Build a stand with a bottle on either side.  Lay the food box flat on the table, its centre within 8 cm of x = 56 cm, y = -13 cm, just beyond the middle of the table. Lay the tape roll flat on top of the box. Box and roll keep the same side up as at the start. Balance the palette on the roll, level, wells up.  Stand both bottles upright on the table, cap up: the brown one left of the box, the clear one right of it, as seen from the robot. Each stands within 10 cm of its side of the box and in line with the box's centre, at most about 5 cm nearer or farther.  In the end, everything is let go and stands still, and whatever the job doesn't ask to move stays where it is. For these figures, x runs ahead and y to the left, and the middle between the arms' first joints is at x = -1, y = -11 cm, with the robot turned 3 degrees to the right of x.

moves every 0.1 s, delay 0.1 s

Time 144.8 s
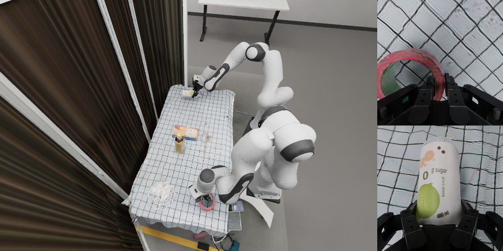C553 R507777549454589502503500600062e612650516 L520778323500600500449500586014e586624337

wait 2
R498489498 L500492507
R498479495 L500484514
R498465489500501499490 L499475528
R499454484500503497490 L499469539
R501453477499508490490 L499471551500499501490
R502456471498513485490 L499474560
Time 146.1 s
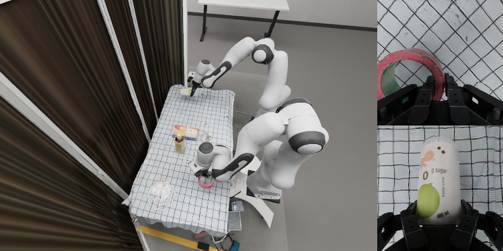C553 R505758532474596504525503597062e610635493 L520766355500600499447501585014e599621343

R497496486496520480490 L492499571501496499490
R496496487495520480490 L490501572501496499490
R494497486494520481490 L489503573501495498490
R491498485493519481490 L489505575501496498490
R490500484491520482490 L489507575501496498490
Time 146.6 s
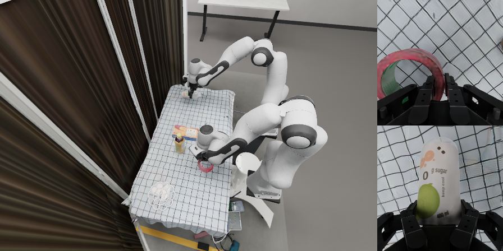C553 R506755522498600499549502587062e606635488 L520764380498600499443500582014e598621348

R489502482489520482490 L488508576501496498490
R488502481488520483490 L487508576501496498490
R488502480487520483490 L484509577501496497490
R488501480486520484490 L481509577501496497490
R488501479485520484490 L474510576501496497490
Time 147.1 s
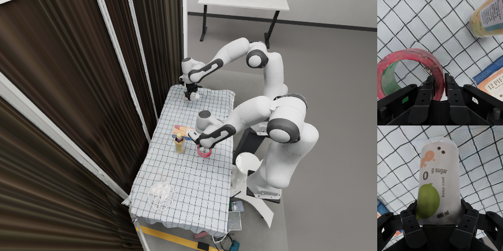C553 R506753512515597483569502572062e599640490 L518762406498600499439500579014e591624355

R489501479485520485490 L469511576501496497490
R489500478484519485490 L462512573501496497490
R490500477484519486490 L457514572501496497490
R490499476483519487490 L450515568501497497490
R491499476482519487490 L445516564501497497490
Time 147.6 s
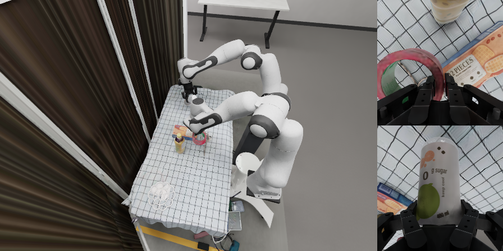C553 R503752501522588457587502550062e594647494 L507761432498600499435499576014e578632364

R492498477481519488490 L444519560501497497490
R493498478480519489490 L444521558501497498490
R493497478479519490490 L452524551500497498490
R494496476479519491490 L459526545500498498490
R494495475478519493490 L470530535501498497490
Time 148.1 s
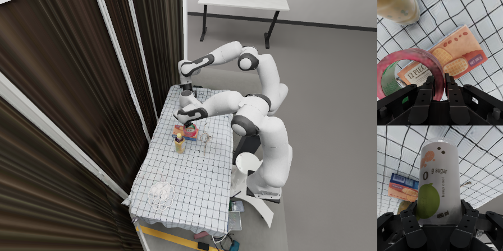C553 R501751492517575436596502528062e592650498 L491762446498600499432499574014e566642373

R496496473478519493490 L478533528
R498500472478518494490 L486529519
R499504472479518495490 L491523514
R499515477483515497490 L495516512
R500523482486512498490 L497512511
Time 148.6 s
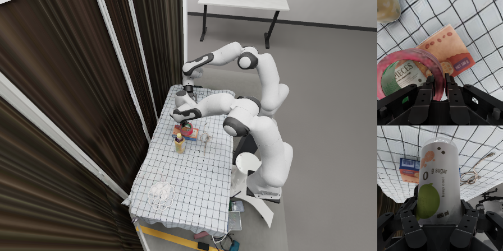C553 R499750483503556417600502504062e593652502 L486768452499600499431500573014e560650378

R500527488491507498490 L498510510
R500527493493503499490 L498511509
R499518496495501501490 L498511509
R498509497496500501490 L498512508
R498503498497500502490 L498512508
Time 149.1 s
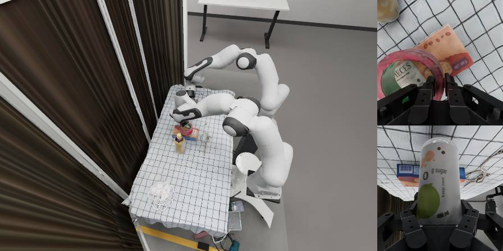C553 R499759480497549413600499495062e592655504 L485768452499600499431500573014e560651378

R498500499497499502490 L499512509
R498499499497499502490 L499512509
R499499499497499501490 L499512509
R499499499497499501490 L499512509
R499499499497499501490 L498512508
R499499499497499501490 L499511508
R499499499497499501490 L499508506
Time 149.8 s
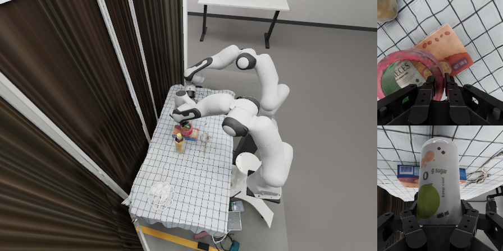C553 R499759480496550413600499495062e592655504 L485769453499600499431500573014e560651378

R499499499497499501490 L499505505
R499500499497499501490 L499503505
R499500499497499501490 L500502504
L500503504
L501503504
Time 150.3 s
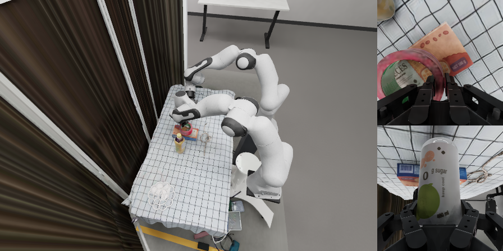C553 R499759479496548412600500496062e592656505 L485770454500600499431500573014e559652379

L501503504
L501503504
L500503503
L500503503
L500503503
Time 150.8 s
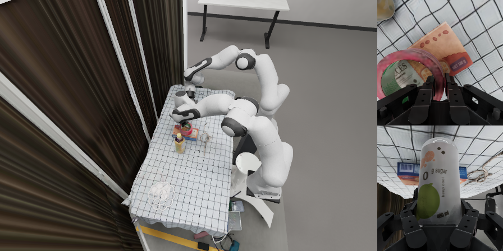C553 R499759479496547412600500496062e592656505 L485770454500600499431500573014e559653379

L501502503
L501502503
L501502503
L501501502
L501501502
L501501502
L501501502
L501501502
L501501502
L501501502
L501500502
L501500502
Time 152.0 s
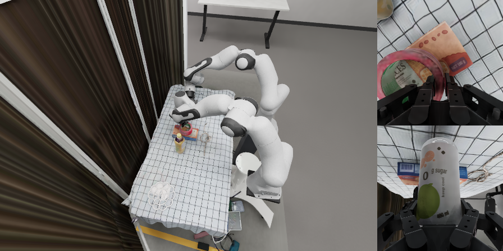C553 R498759479496547412600500496062e592657505 L484771454500600500431500573014e559653379

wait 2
R501504500 L502503500
R501508500 L502506500
R501512500 L501509499
R501515500 L501511499
R500516500 L500510500
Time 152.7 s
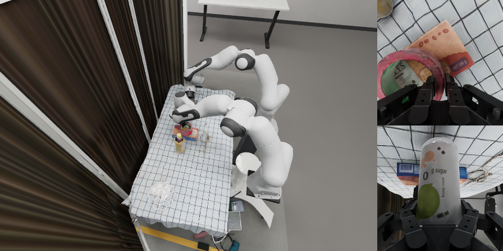C553 R499760479497546411600500496062e591657505 L485773454501600499431501572014e558654380

R499517501 L499509500
R498514502 L498506501
R497511503 L497504501
R497508503 L497504501
R497506503 L497504501
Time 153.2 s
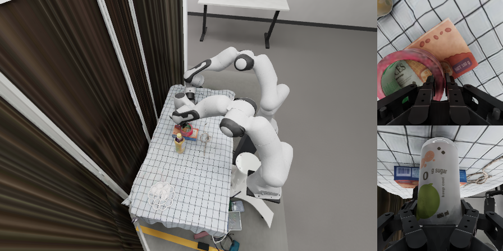C553 R499763478497545411600500496062e591659506 L485775454502600499431502572014e558655380

R497506503503500500524 L497504501501501502532
R497506503502500500524 L497504501501501502532
R498506503502500500524 L498504501501501502531
R499507502502500500516 L499503500500501501523
R500509501502500500507 L500501499500501501515
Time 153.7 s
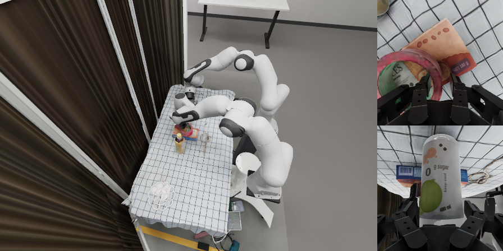C553 R498762479496545411600501496081e591659506 L485776454501600500431501572035e557655380

R501510501 L500499499500501501506
R502510501 L499498499
R502510501 L500498499
R502510501 L500498499
R502510501 L500498499
R502510501 L500498499
R502510501 L500498499
R502510501 L500498499
R501509501 L500498498
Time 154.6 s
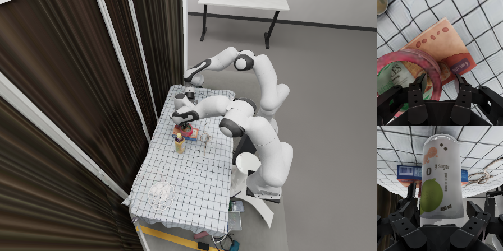C553 R498762479496545411600501496085e591659506 L485776454501600500431500572046e557655380

R501507500 L501498498
R501500508 L501489498
R501494516 L501479498
R502486529 L501465498
R502478538 L502452497
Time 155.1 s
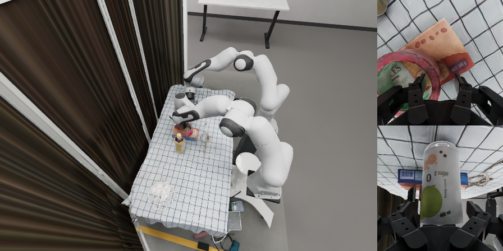C553 R498764481495546411600501495085e591660507 L484774455500600501431499573046e558655380

R504470550 L493443487499502499500
R504464558 L483438477498503498500
R504462563 L464450461498505498500
R503461564500499497500 L448465449498506497500
R502465558500500496500 L439482441498508497484
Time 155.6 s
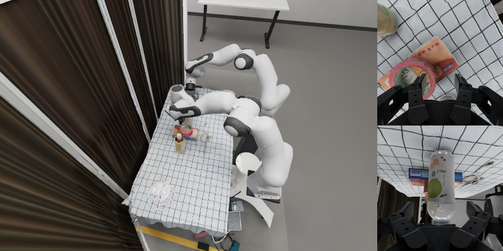C553 R500754500495547412600503496085e594661511 L476756450497600501434497575046e560649376

R500470553500500496500 L435494440499508496484
R499479540500499496500 L440505438499509496488
R498486529499499496500 L445511437499510496500
R497493516499499496500 L456516432500511496500
R498497508499499497500 L465518428500511496500
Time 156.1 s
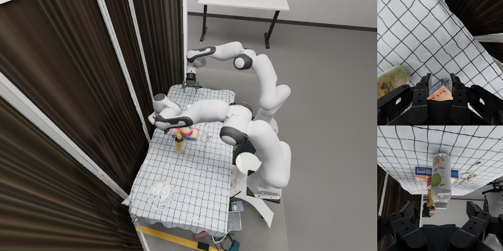C553 R501744517494547412600503495085e595664515 L452754425497600500443499582030e553653368

R499499504500499497500 L477520423500511496500
R500498502500499496500 L484520421500511497500
R500497501500499496500 L492522420501511498500
R500496501500499497500 L499524419501511499500
R500497501500499497500 L506526418501510499500
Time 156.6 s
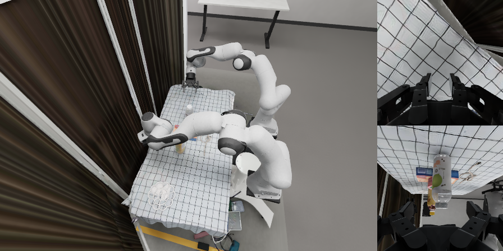C553 R500744519494547412600503495085e595666516 L441761394500600498455501589030e547655358

R500497501500499497500 L512525418501510499500
R500497501500499497500 L517524419502510499500
R500497501500499497500 L521521419502510499500
R500497501500499497500 L522517428501509499500
R500497501500499497500 L522514437501508500500
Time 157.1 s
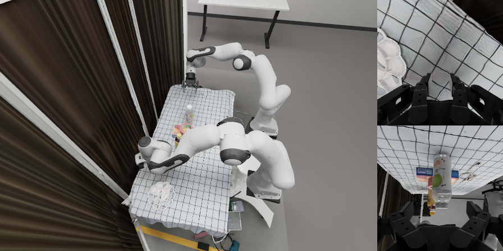C553 R500744519495547412600503496085e595666516 L442774358500600499468501595030e545655346

R499497500500499497500 L520509455501507500500
R499498500 L518505469501506500500
L515500486501504500500
L512496496
L511494501
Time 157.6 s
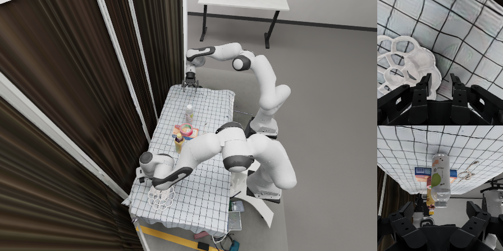C553 R500743519496547412600501496085e594667516 L444779345500600499474501597030e546654340

L510493502
L510494502
L509494502
L509495502
L509495502
L509495502
L509496502
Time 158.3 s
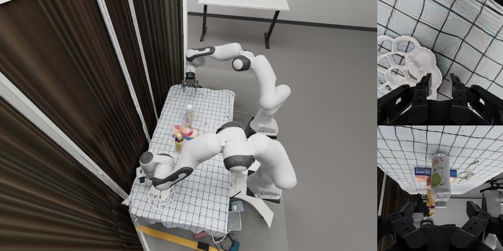C553 R500743519497547412600500496085e594667516 L445778345500600499475501597030e546654340

L508496502
L507497502
L505498502
L504498501
L503499501
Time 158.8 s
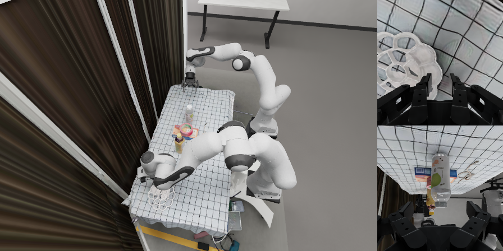C553 R500743519497547412600500496085e594667516 L446777345500600499475501597030e547652340

L502499501
L502499501
L502499501
L502499501
L502499501
L502499501
L502499501
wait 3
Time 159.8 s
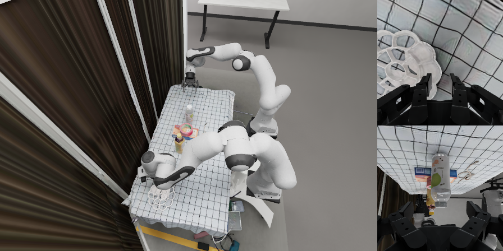C553 R500743519497547412600500496085e594667516 L447777345500600499475501597030e547652340

hold
hold
hold
hold
hold
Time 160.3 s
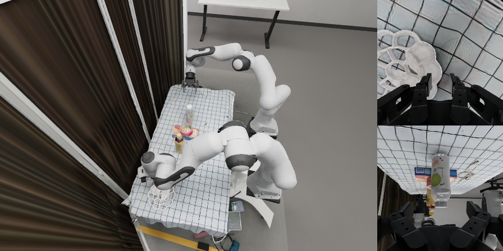C553 R500743519497547412600500496085e594667516 L447777345500600499475500597030e547652340

hold
L499507500
L499514501
L499518501
L498521501
L497522500
L496522500
L495522500
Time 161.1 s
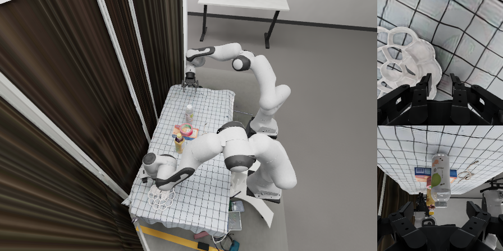C553 R500743519497547412600500496085e594667516 L448781346500600500475500597030e547653340

L495521499
L494516499
L494512499
L493508499
L493506499
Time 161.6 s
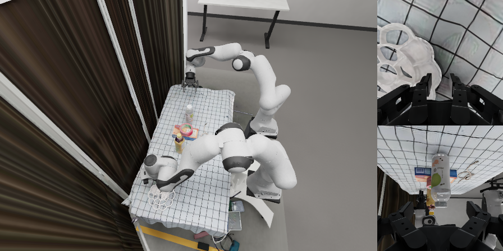C553 R500743519497547412600500496085e594667516 L449785346500600500475500597030e545655340

L493506499
L493506499
L493506499
L493506499
L493506499
L493505499
L495504499
L497502500
hold
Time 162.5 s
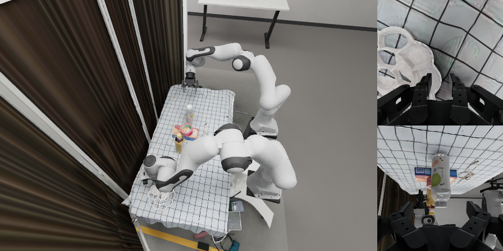C553 R500743519497547412600500496085e594667516 L447787345500600500475500597030e544657340

hold
hold
hold
hold
hold
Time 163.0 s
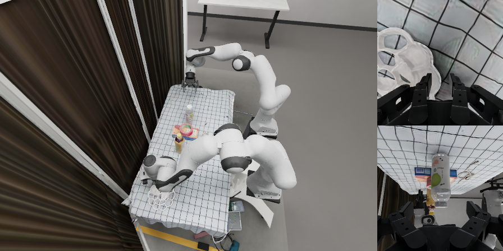C553 R500743519497547412600500496085e594667516 L447787346500600500475500597030e544657340

hold
L500499500500500499470
L500499500500500499470
L501500500500500499473
L502500500500500499482
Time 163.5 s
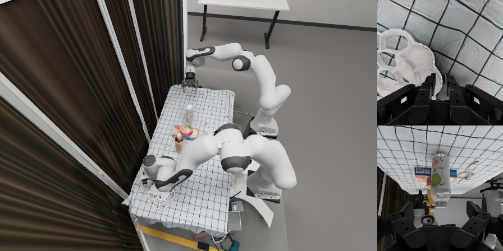C553 R500743519497547412600500496085e594667516 L446787345499600499475500597008e544657340

L502501500500500499491
L503501500500500499494
L503501500500500499494
L503501500500500499494
L503501500
L503501500
L503501500
L503501500
L503501500
L503501500
L503497500
L503493499
L502489498
L502485498
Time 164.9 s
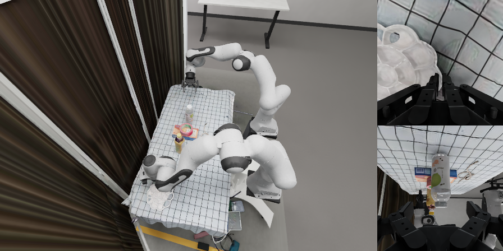C553 R500743519497547412600500496085e594667516 L446787345500600499475501597006e544657340

L502482498
L501479497
L500480498
L501483498
L501486499
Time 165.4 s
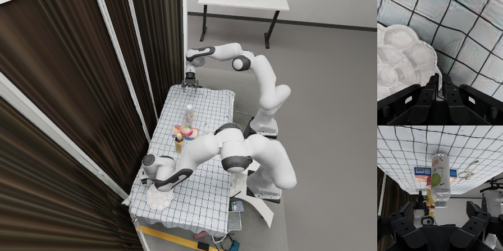C553 R500743519497547412600500496085e594667516 L446785345500600499475501597006e544656340

L501488499
L502489499
L501489499
L501489499
L501489499
L501489499
L501489499
L501489499
L502492499
L502496499
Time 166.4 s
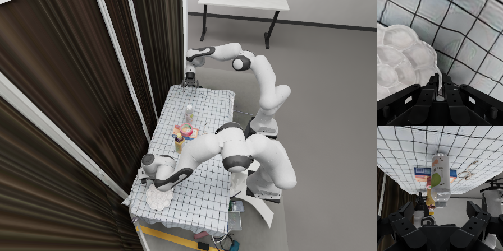C553 R500743519497547412600500496085e594667516 L446782345500600499475501597006e545655340

L503499499
L503501500
L503501500
L503501500
L503501500
L503501500
L503501500
L503501500
L502500500
hold
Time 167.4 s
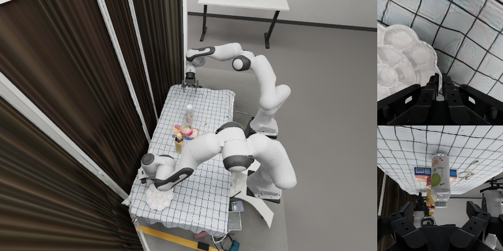C553 R500743519497547412600500496085e594667516 L447782345500600499475501597006e546655340

hold
hold
hold
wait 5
L506493503
L513486505
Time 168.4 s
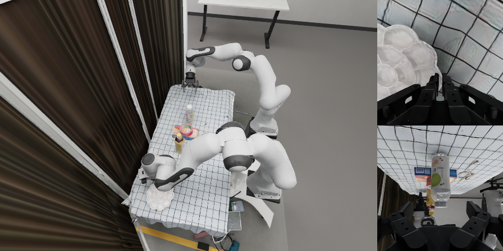C553 R500743519497547412600500496085e594667516 L447781345501600499475501597006e546653340

L521477508
L528471512
L534470516
L540472519
L547476524
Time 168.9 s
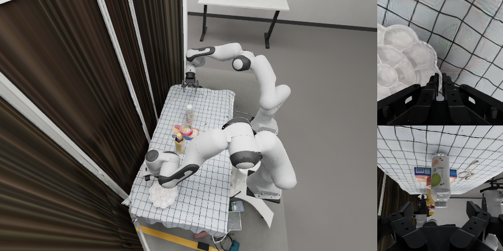C553 R500743519497547412600500496085e594667516 L454774347501600500476500597006e553646341

L552480528
L556484532500497501494
L557486534500496501494
L557487534500496502494
L557487533499496502494
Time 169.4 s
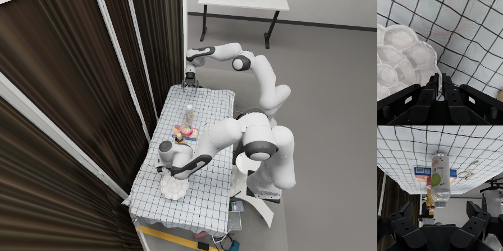C553 R500743519497547412600500496085e594667516 L475767359502600500476500597006e567634345

L556487533499497503494
L555486533500497503494
L555486533500497503494
L554485532500496502494
L552485534500496503494
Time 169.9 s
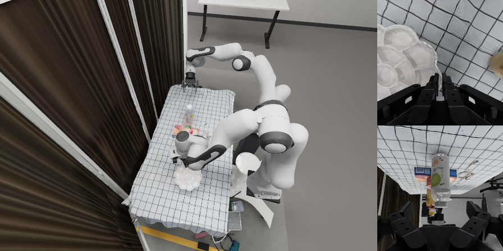C553 R500743519497547412600500496085e594667516 L495764370503600500476501597006e580627347

L550485537500495503494
L545486542500494503494
L541487546500493503494
L533489551500491503494
L526490554500489503494
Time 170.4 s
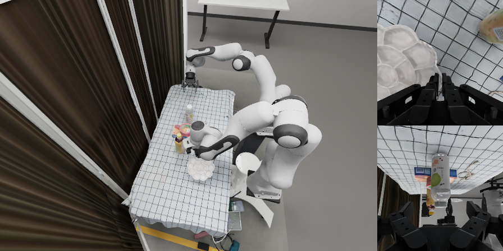C553 R500743519497547412600500496085e594667516 L515760387502600499471501596006e594622350

L517492558500487502494
L511494561500486502494
L502495563501485501494
L495496566500484501494
L489499568500484500494
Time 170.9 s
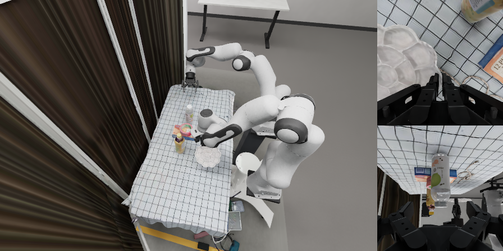C553 R500743519497547412600500496085e594667516 L522758405500600500458500591006e597622353

L486503569499484499494
L484505569499484498494
L482506569498484498494
L477506567498484498494
L473506566498484499494
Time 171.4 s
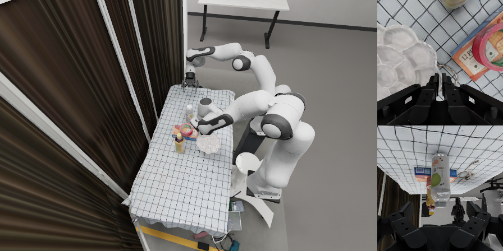C553 R500743519497547412600500496085e594667516 L521757429499600502441498580006e588626359

L468507559497486499494
L465507551497487499494
L461508542497489499494
L458508536497490500494
L455507530497492500494
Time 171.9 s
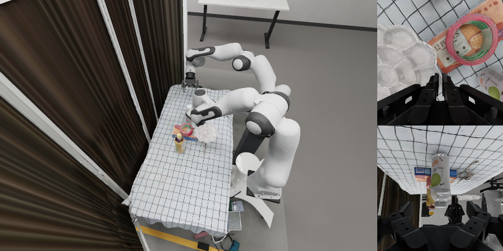C553 R500743519497547412600500496085e594667516 L513757446501600503430498571006e578632367

L454507526497493500494
L453507522496494500494
L452507519496494501494
L451507518496495501494
L451507516496495501494
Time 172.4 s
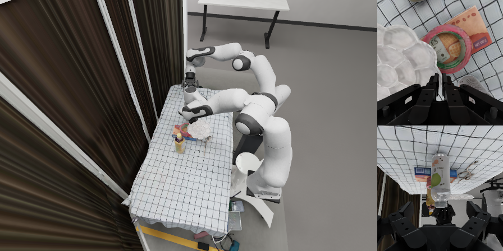C553 R500743519497547412600500496085e594667516 L501757451501600503426499568006e570638371

L451507515497495501494
L451508515497496501494
L451509514496496501494
L451509514496497501494
L456513514496497501494
